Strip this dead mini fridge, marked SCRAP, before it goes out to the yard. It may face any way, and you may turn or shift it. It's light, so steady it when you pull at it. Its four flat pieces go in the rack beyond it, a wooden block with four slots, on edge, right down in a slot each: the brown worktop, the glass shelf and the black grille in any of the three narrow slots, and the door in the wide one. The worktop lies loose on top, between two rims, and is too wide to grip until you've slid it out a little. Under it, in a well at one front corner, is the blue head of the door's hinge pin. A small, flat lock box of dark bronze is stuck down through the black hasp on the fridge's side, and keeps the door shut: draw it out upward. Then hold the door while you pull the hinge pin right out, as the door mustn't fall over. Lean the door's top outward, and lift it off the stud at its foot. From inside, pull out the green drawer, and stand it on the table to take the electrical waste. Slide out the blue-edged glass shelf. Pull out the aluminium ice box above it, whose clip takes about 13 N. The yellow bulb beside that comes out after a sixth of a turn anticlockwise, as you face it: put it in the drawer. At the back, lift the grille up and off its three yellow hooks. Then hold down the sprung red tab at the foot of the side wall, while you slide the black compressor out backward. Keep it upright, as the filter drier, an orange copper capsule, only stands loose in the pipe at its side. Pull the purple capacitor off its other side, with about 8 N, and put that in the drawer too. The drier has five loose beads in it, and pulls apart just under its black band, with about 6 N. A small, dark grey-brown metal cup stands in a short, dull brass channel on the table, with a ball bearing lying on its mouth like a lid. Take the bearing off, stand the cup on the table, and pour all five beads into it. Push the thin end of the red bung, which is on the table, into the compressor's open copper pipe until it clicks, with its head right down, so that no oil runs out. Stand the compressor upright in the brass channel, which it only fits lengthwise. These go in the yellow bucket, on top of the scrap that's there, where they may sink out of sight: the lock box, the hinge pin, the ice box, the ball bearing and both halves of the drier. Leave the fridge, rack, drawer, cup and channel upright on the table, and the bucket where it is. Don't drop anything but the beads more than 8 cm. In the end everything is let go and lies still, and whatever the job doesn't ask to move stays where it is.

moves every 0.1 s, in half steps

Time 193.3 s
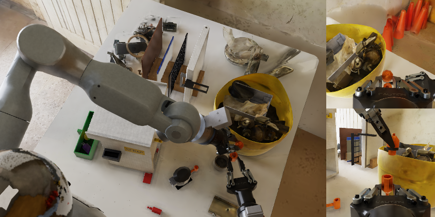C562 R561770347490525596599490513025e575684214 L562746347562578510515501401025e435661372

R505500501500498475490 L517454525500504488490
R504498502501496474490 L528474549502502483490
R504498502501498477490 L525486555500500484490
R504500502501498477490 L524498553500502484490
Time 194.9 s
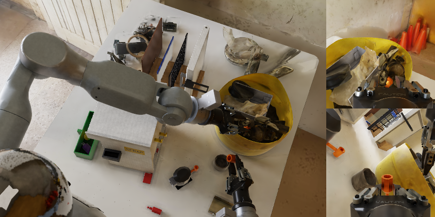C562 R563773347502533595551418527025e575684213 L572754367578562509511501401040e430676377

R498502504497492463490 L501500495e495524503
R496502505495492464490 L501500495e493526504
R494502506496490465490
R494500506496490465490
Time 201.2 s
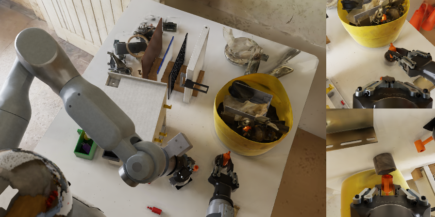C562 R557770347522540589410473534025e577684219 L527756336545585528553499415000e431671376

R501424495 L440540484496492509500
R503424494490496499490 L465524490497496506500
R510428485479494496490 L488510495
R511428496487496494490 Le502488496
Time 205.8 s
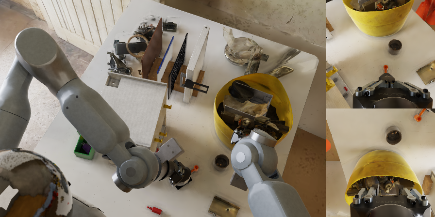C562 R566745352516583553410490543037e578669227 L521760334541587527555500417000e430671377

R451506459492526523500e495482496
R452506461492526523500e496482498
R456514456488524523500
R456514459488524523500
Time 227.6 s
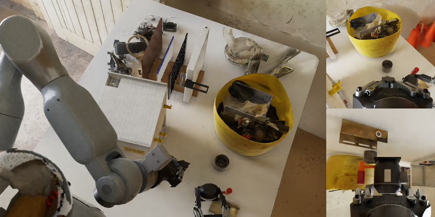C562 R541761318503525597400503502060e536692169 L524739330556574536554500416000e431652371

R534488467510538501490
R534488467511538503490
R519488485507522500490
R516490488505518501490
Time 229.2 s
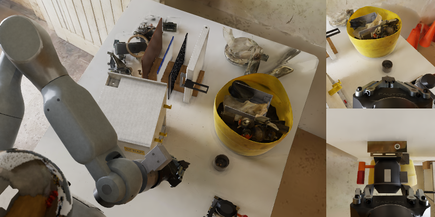C562 R553763306544517588410499544060e514704162 L524739330556574536554500416000e431652371

R501494502
R504494502
R504494502
R504494502
R504494502
R504494502
R501494502
R501496502
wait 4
R504506502
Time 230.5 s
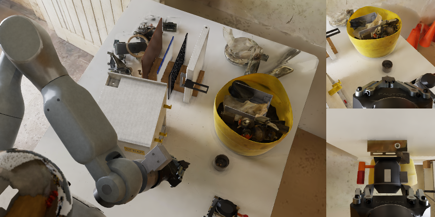C562 R553763306544516588410499545060e514705162 L524739330556574536554500416000e431652371

R507516505
R504522502
R500522500
R495514496
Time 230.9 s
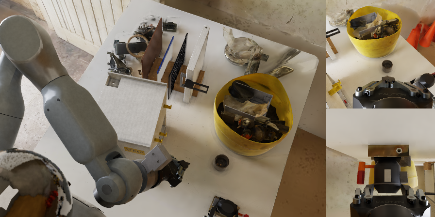C562 R554766307544515588411499545060e514707163 L524739330556574536554500416000e431652371

R495508491
R496504493498500504490
R497506495493500504490
R499500503490498503490
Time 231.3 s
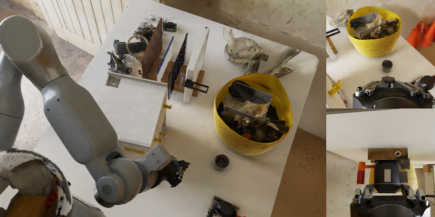C562 R553768306543519588411498545060e514706163 L524739330556574536554500416000e431652371

R503498505489500504490
R504498507489500504490
R505498509488500507490
R505500509487500505490
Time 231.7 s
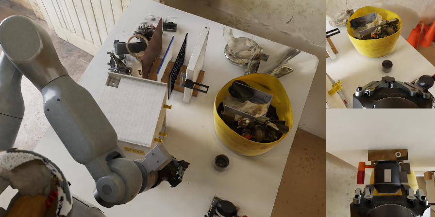C562 R554769307543530585411498545060e518703163 L524739330556574536554500416000e431652371

R503498510489498504490
R505502509489498504490e529490506
R505504509489498504490
R503508505494500501490
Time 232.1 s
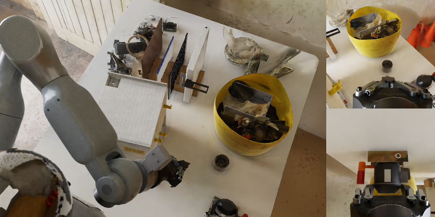C562 R555770308541538583411499545060e522702164 L524739330556574536554500416000e431652371

R503508505
R499516503
R500514500
R500514500
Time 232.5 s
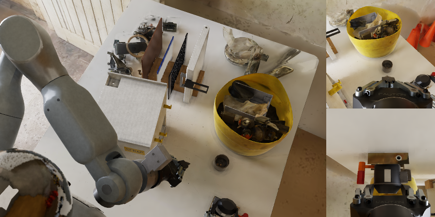C562 R555772309541538583411499545060e523704165 L524739330556574536554500416000e431652371

R500514500
R500510500
R500506500
hold
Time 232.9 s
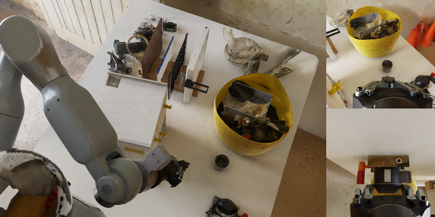C562 R555773309541538583411499545060e523705165 L524739330556574536554500416000e431652371

hold
hold
R499502498500500500517 L500500500500500500540
R499502498500500500517 L500500500500500500540
R499502498498500501514 L500500500500500500540
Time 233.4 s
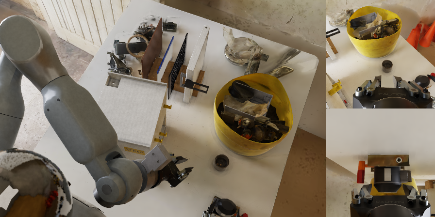C562 R555773309541537583411499545073e523705165 L524739330556574536554500416034e431652371

R499504498 L500500500500500500533
L500500500500500500520
R501504497 L500500500500500500510
R501504497
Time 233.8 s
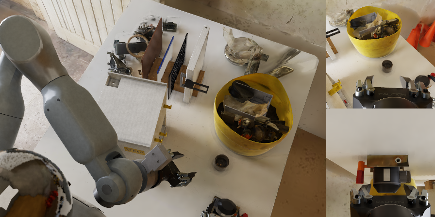C562 R555773309541538583411499545075e523705165 L524739330556574536554500416060e431652371

R501504497
R501502497
R501502497
hold
R501504497
R495478482503500498500
R488456470507500496500
R488462470
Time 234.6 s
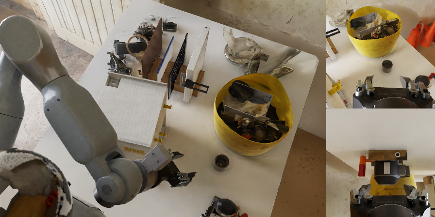C562 R553768306542535584411499545075e520700163 L524739330556574536554500416060e431652371

R492464482511500496500
R497462490518500492500
R499476489514500492500
R498494492
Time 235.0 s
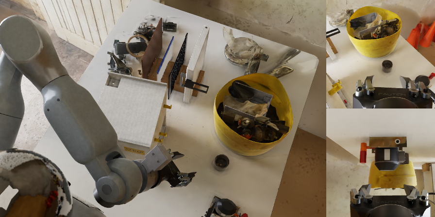C562 R553760304543523587410499544075e515696161 L524739330556574536554500416060e431652371

R498496492504502500500
R496490493508502498500
R496492493506500499500e492496498
R499494494506500499500e495498499
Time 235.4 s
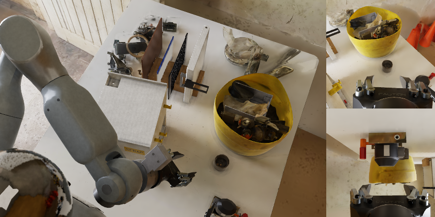C562 R552757304543517588410499544075e513696160 L524739330556574536554500416060e431652371

R500490496505500497500
R499492494505500497500
R497492495505500497500
R497502495e477508497
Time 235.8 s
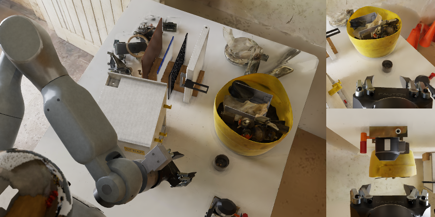C562 R552754303544513589410499544075e512696160 L524739330556574536554500416060e431652371

R498506497e482506497
R501506497
R499504498
R499504498
R500504500
R500504500
R499504498
R499504498
R499504498
R499504498
R499504498
R499504498
R499504498
R499504498
hold
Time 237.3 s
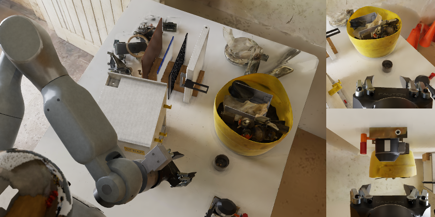C562 R552755303544513589410499544075e510697160 L524739330556574536554500416060e431652371

hold
hold
hold
hold
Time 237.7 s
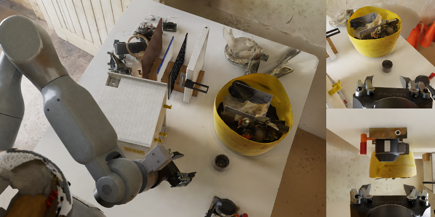C562 R552755303544513589410499544075e510697160 L524739330556574536554500416060e431652371

hold
hold
hold
hold
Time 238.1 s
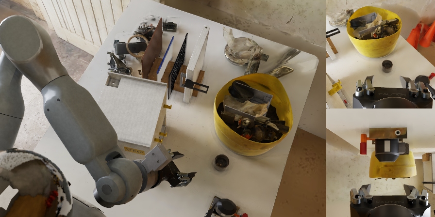C562 R552755303544513589410499544075e510697160 L524739330556574536554500416060e431652371

done
